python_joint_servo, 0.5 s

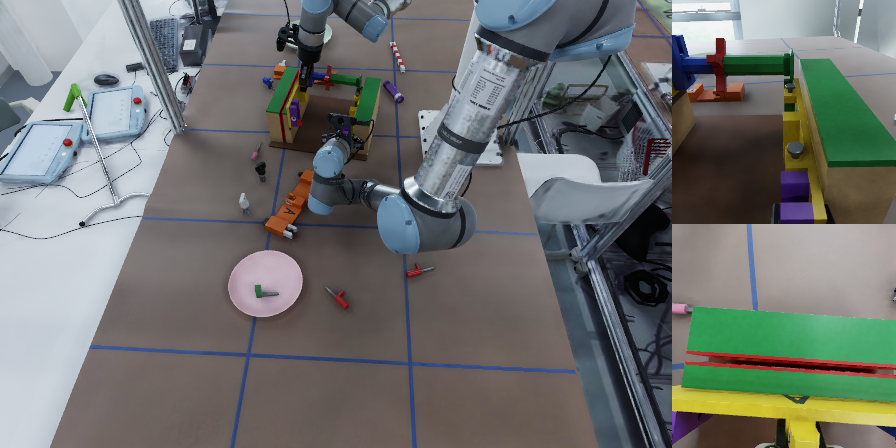R joints 36 -38 89 -100 102 70, 532 -51 171, 20 -5 -98, -14 -99 3, 21. L joints -34 -122 -63 -197 -129 -6, 385 96 87, -15 -86 -49, -99 17 0, 31. Camera 377 1112 1026, 3 -58 -82, -100 -4 0
right.servo_j([0.623, -0.663, 1.561, -1.749, 1.777, 1.230])
right.gripper.move(0.021)
left.servo_j([-0.592, -2.128, -1.099, -3.433, -2.259, -0.099])
left.gripper.move(0.031)

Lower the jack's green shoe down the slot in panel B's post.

right.servo_j([0.620, -0.664, 1.550, -1.733, 1.774, 1.233])
right.gripper.move(0.000)
left.servo_j([-0.589, -2.127, -1.097, -3.432, -2.256, -0.097])
left.gripper.move(0.000)
